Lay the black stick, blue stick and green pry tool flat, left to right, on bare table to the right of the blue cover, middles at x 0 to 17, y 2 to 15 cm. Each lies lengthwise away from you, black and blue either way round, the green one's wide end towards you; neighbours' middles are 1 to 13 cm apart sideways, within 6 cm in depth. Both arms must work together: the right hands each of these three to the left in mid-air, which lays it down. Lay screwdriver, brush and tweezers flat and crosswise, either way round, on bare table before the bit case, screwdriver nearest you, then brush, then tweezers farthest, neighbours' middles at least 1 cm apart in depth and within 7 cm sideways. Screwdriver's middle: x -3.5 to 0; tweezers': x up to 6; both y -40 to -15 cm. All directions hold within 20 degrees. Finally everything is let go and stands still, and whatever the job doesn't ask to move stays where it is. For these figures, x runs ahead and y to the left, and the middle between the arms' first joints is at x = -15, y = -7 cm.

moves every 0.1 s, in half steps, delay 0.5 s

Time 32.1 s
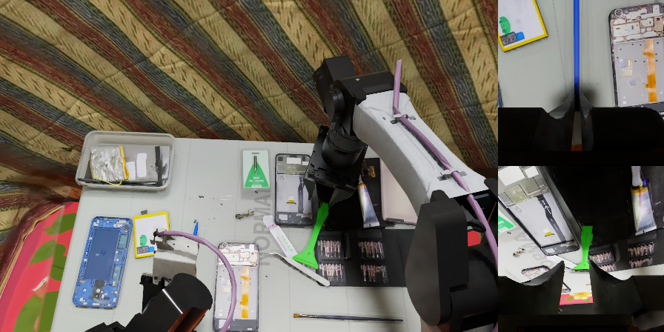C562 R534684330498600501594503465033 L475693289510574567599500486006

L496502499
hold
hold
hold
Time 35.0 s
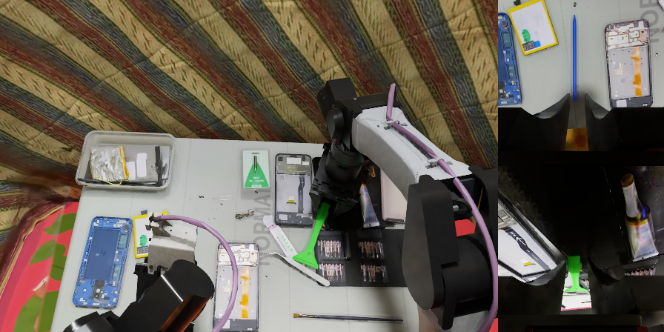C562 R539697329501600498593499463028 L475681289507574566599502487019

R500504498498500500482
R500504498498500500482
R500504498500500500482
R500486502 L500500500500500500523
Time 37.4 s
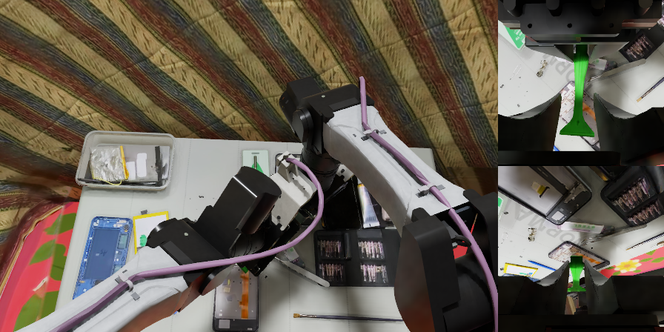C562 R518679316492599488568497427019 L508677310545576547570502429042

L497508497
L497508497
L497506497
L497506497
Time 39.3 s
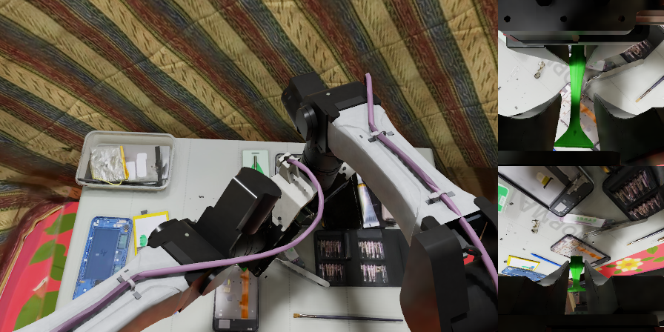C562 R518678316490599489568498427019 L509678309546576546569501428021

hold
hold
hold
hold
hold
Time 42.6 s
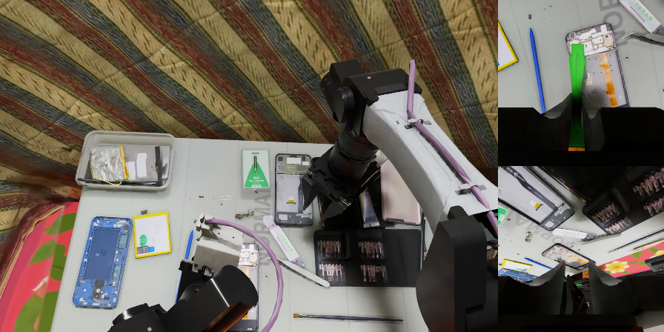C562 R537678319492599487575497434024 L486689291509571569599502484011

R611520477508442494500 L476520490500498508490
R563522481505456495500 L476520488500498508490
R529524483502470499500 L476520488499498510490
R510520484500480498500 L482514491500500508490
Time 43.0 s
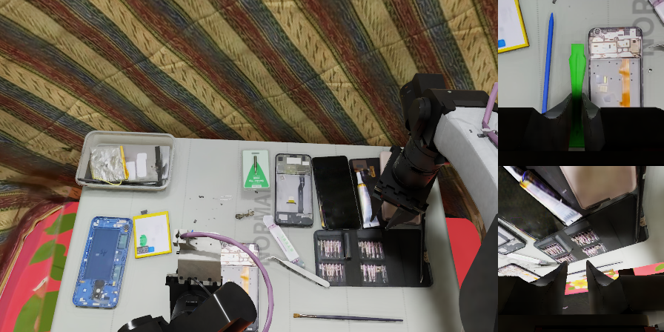C562 R566683318497600495590500456024 L484693292503568573600499497011

R503514486500488500500 L489508495
R501510488498492500500 L491506496
R501506488498494500500 L497502497
R501506488 L497502497
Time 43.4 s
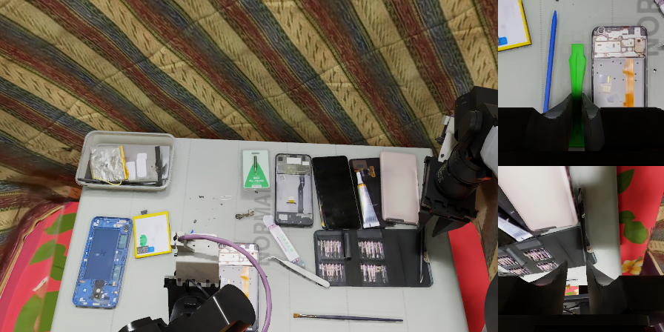C562 R580687317499600498597500474024 L482695291501568573600501498011

R501506488 L497502497
R501506488
R502504492
R501500496
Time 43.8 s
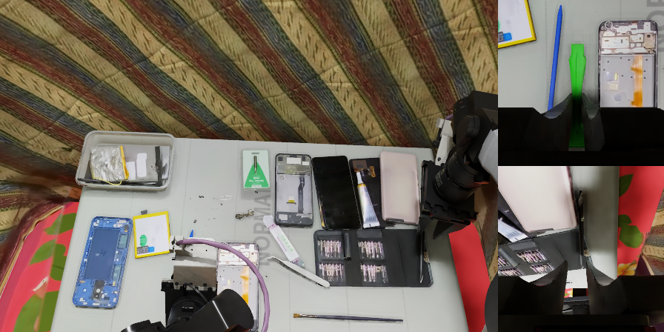C562 R580688317500600498597500477024 L481695291500568574600502498011

hold
hold
R502496500
R501496502
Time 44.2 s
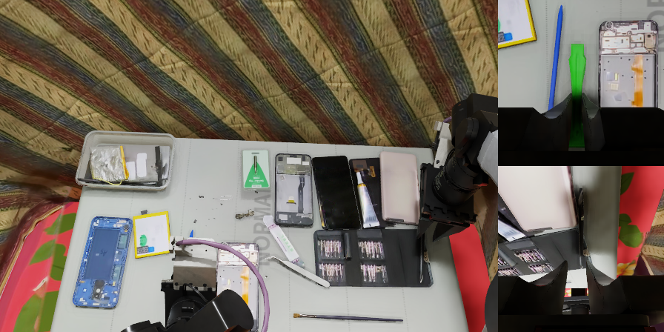C562 R580689315499600497598500479024 L481695291500568574600502498011

R501496502
R500496500
hold
hold
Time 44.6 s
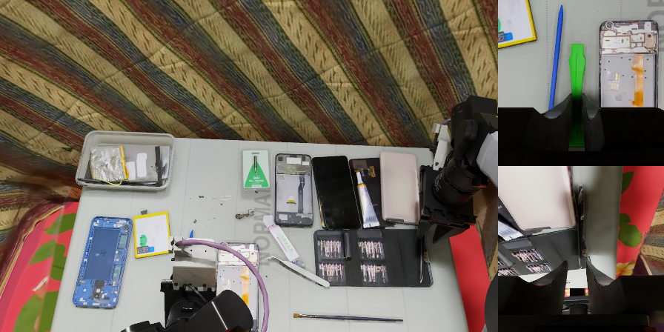C562 R580689315500600496598500480024 L481695291500568574600502498011

hold
hold
hold
R504504501 L500502500498500500515
R506506500 L500502500498500500515
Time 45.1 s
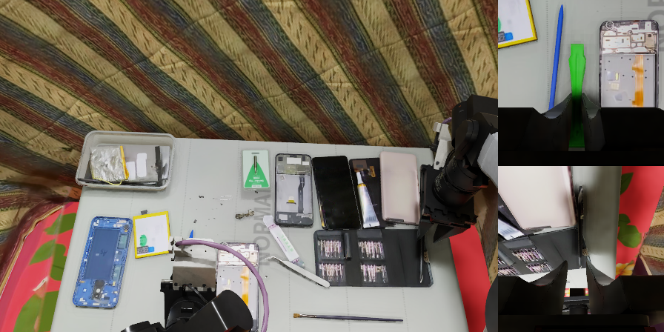C562 R580688315500600497598500480024 L481695291500568574600502498011

R510518501 L507484504498500500512
R511528499 L517468504
R507540496 L523434508
R502548492 L531404516503498488500
R498548491493500502500 L543398527511498482500
R499546489491500502500 L544408530514498479500
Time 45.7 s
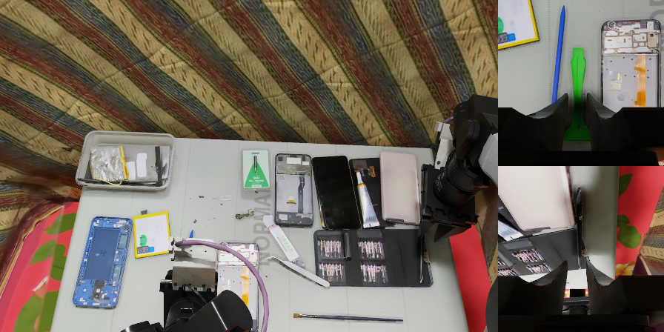C562 R581689316500600499598500479024 L480695291499567574600504498025

R499538489491500502500 L529440522510496484500
R499532489491500502500 L526454519510496486500
R498526491491500502500 L526460519510498486500
R498524491491500502500 L528460522510498486500
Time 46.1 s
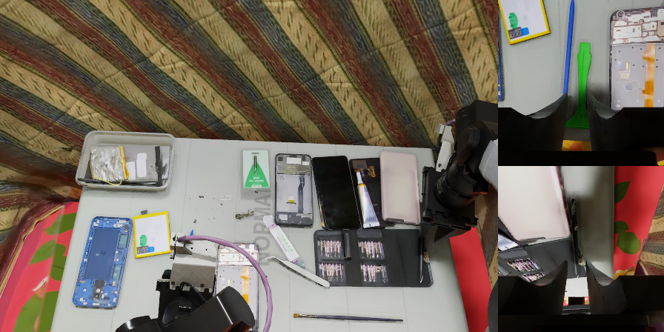C562 R582693317501600502598500479024 L479688289496571570600509497025

R498524491491500502500 L528460522510496486500
R498524491491500502500 L526460521510496486500
R498520493491500502500 L521468516507496487500
R499510496 L510482511506498493500
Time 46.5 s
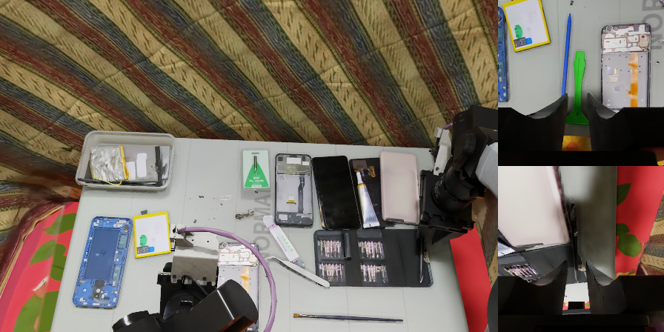C562 R582695316501600502598500479024 L479685290496571570600509497025

L506490508503498495500
L503494505
L503496503
L501496502
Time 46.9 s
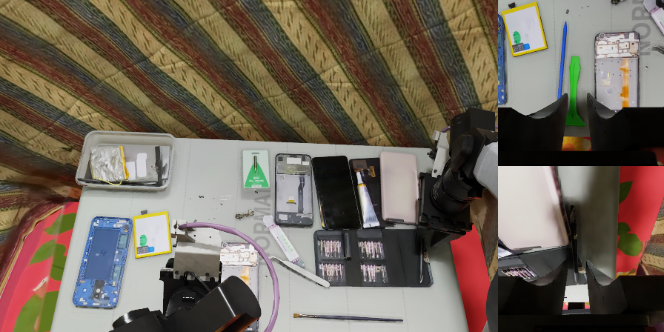C562 R582697315500600499598500479024 L482682291499569572600505497025

hold
hold
hold
hold
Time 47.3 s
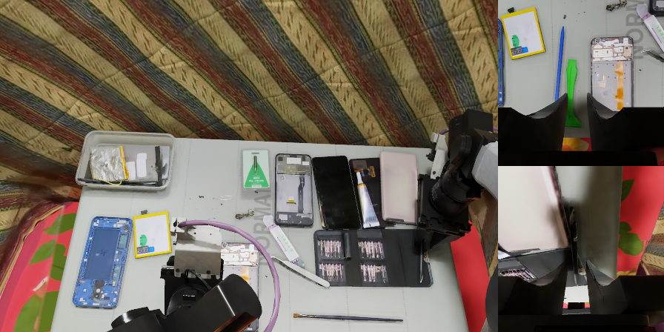C562 R582697315500600499598500479024 L483681292500569573600503497025

hold
R500502500500500500476
R500502500500500500476
R502502500500500500491
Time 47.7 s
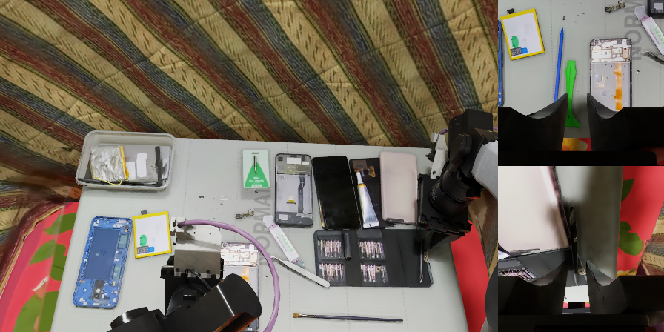C562 R582697315500600498598500479024 L483681292500568573600503497025

hold
hold
hold
R504484501
R506466501
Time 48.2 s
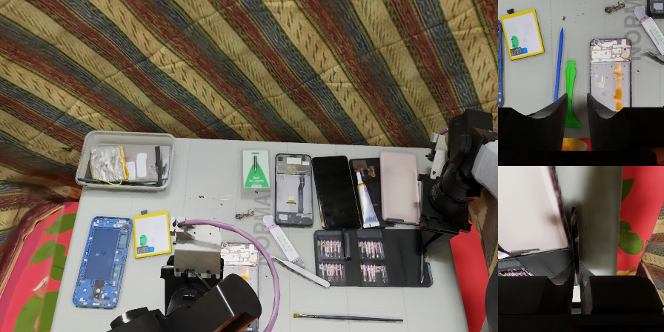C562 R582697315500600498598499479005 L483681292500568573600502497025

R510438501
R515416508509500498496
R498422516511502497496
R478432521516506496496
R430440523513520497496
R385444522509532498496
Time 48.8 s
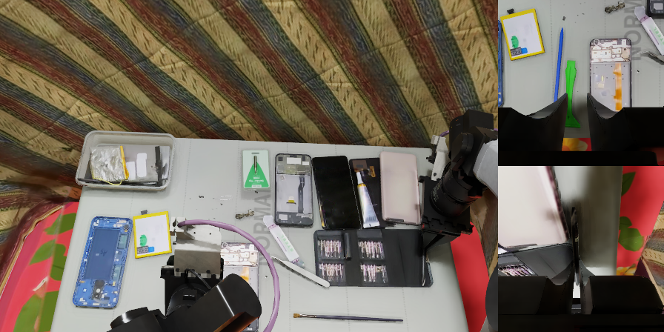C562 R582695313499600493598500479005 L483681292500568573600502497025

R347444525508544500496 L500500500500500500513
R332442527508554500496 L500500500500500500513
R324442527510562502496 L516492510496518501508
R317446527509566506496 L532482519491536502500
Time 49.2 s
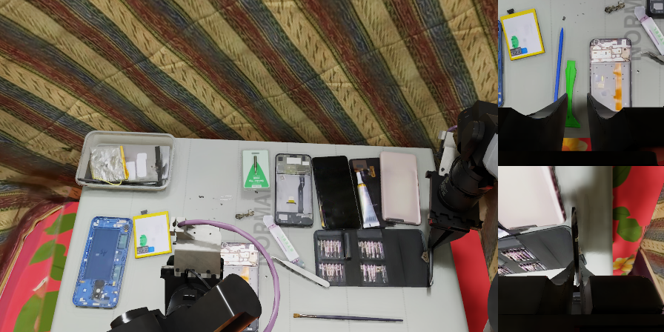C562 R580689312499599490597499476005 L483681292500568573600502497025

R319450522504568509496 L562468532484572506500
R322456518501568511496 L584464536476602514500
R351468516499560510496 L597470533472620520500
R380474510498552510496 L605478527472628520500
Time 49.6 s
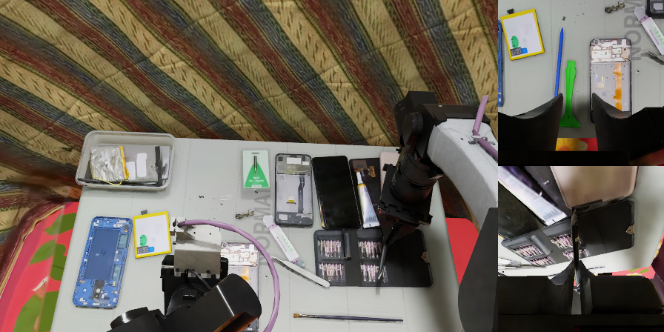C562 R555685314501599487592494461005 L484680293501568573600502497038

R426476508498538508496 L584508511478602515500
R457478507500526506496 L567532503483572508500
R476480506502514507496 L545548495489544503500
R480480505503508505496 L537548501492526500500
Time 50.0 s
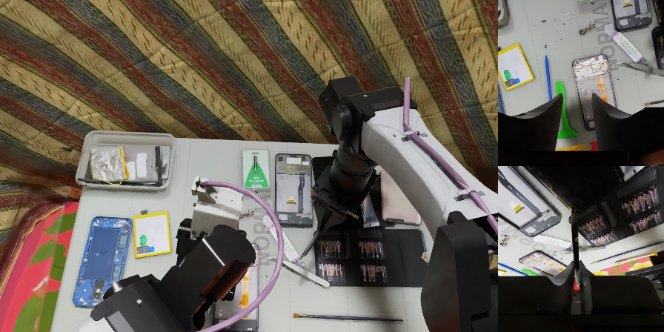C562 R528680316496599489579497439005 L493671303522573565594502466038

R483482504503504505496 L523536498492516500500
R483482504505504505496 L511532488491512502500
R485484502503502505496 L507524487491510502500
R491486502 L507520487494508500500
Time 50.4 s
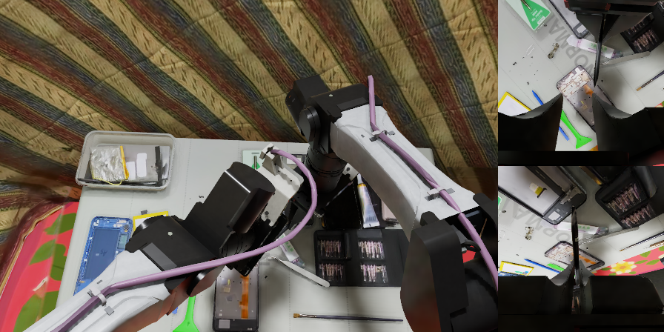C562 R521680316493599488570496428005 L504672308538580547574504433038

R495488503 L505520487492508500500
R498492500 L505522487491508502500
R500494500 L503520486491506502500
R500494500 L501514490496504501500
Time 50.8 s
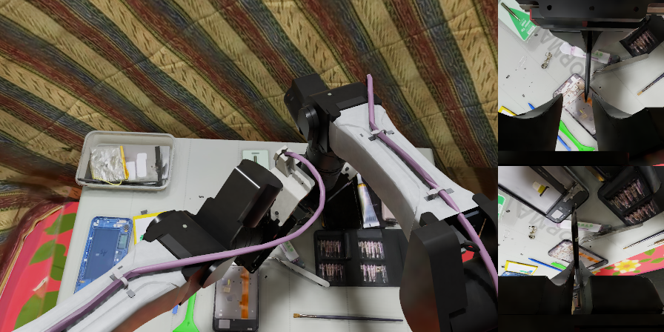C562 R519679317492599488568497427005 L506674309540579545572503430038

R500494500 L500508492
R500494500 L498506493
R500494500 L495506495
R500494500 L495506495
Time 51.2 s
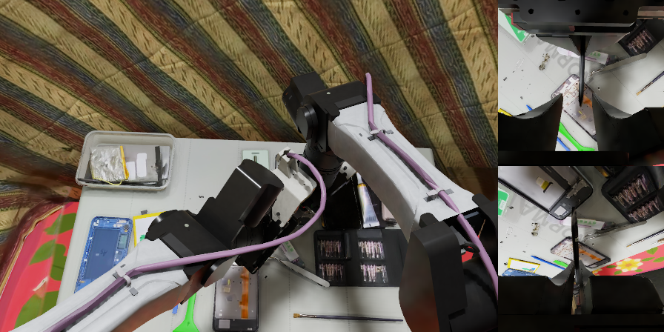C562 R518679317491599488568498427005 L507676308541580543570502429038

R500494500 L495508495
R500494500 L497504497
R500494500
hold
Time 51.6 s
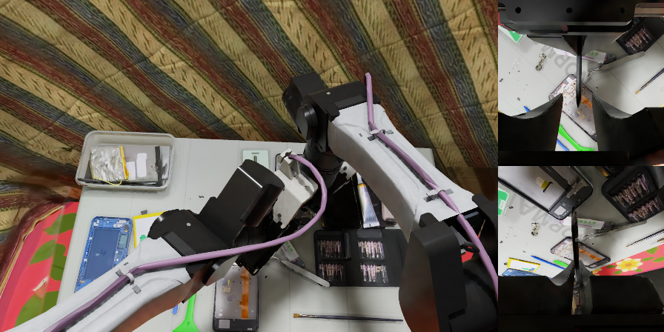C562 R518679317491599488568497427005 L507676308542580542569501428038

hold
hold
hold
L503498503500500500462
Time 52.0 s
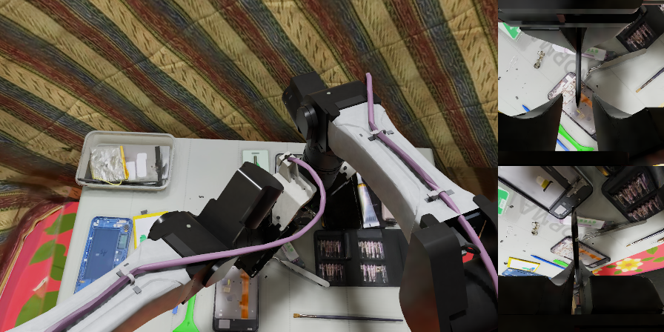C562 R518678317491599489568498427005 L506677307541581541569501428038

L505498503500500500462
L505498505500500500483
L505498505
L505498505
L504498507
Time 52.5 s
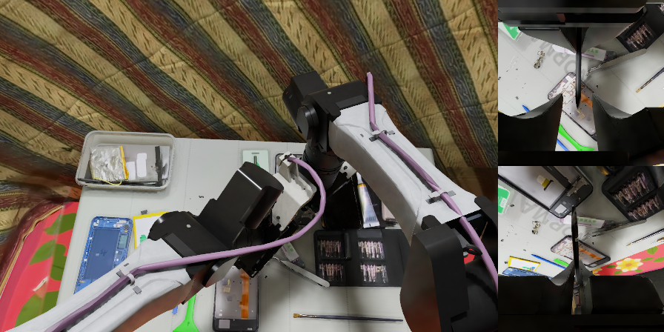C562 R518678317491599489568498427005 L506677307541581541569501428017

L502498507
L502498507
L502498507
L504498507
L505498505
L503498505
L503496505
L501496504
L501496504
L501496502
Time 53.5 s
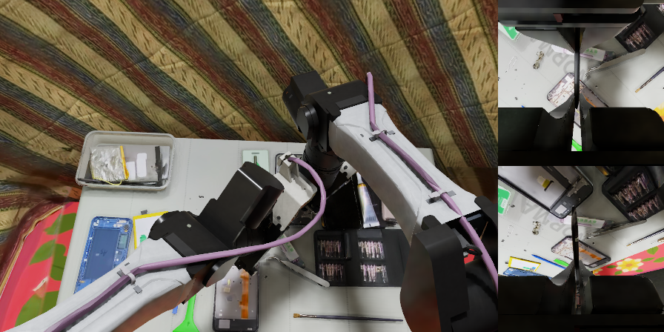C562 R519678317491599489568498427005 L507677307542581541569501428005

L501496502
L501496502
L500496502
L500496502
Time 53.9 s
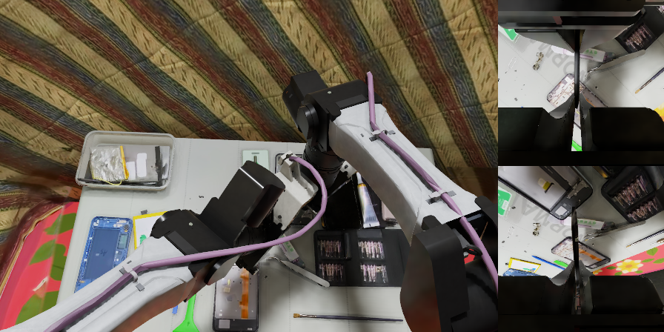C562 R519678317492599490568498427005 L507677308542581541569501428005

L500496502
L501496502
hold
hold
L499498504
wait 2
R499502498500500502519
R499502498500500502519
R500502498500500500514
R512506503502500492500 L500506494
R514508503502502490500 L500506492
R514508503502502490500 L498506491
R514506503502502492500 L498506493
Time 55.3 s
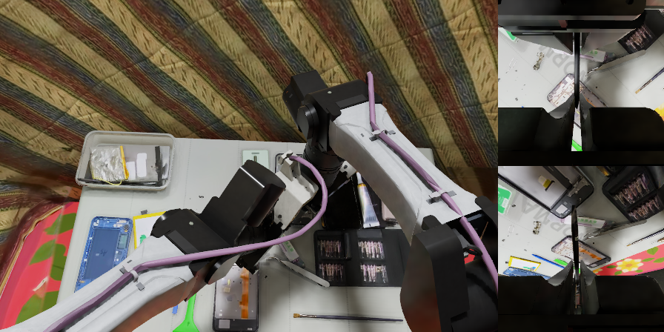C562 R517677317488599488568500427022 L507676309542581542570501428005

R512504503501502494500 L498506493
R514490510 L494508490498498501496
R519478515 L489508487
R517470521502500499500 L449518464500482500496
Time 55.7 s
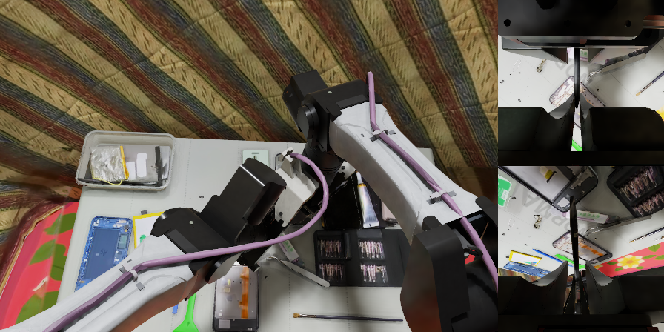C562 R517677317487598488569500427023 L507676309542580542570502428005

R515468529506498501500 L414528441501466496496
R513484520506482501500 L376532419505450497496
R510498511506468500500 L364530418508440494496
R507512498506438500500 L355534415510432494496
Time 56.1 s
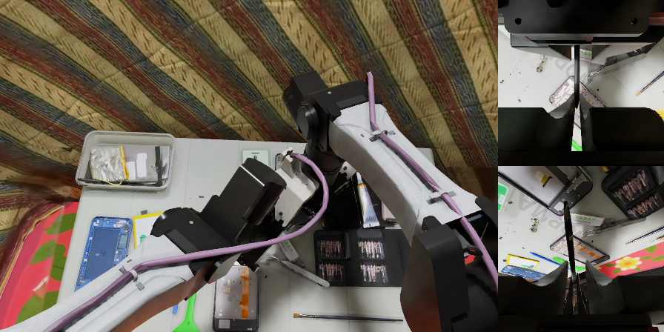C562 R519677315491599486569496427023 L507676309542580542570502428005

R509518488507416498500 L351544414507430496496
R507526479507392498509 L368548429507434498496
R507532471507378498509 L388548444509442498496
R511538466507372498505 L427558471506458500496
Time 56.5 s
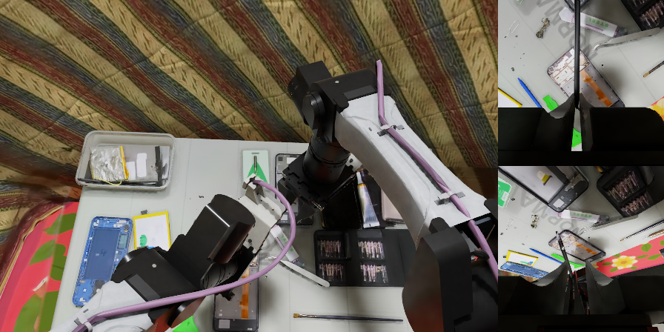C562 R520673317492599488573498431023 L492680296536578551581501442005

R515536467507370498500 L457566489504472501496
R516526469510368502500 L476562496499484504496
R515520473509368504500 L483550496499490504496
R515518473509370504500 L486530497499494504496
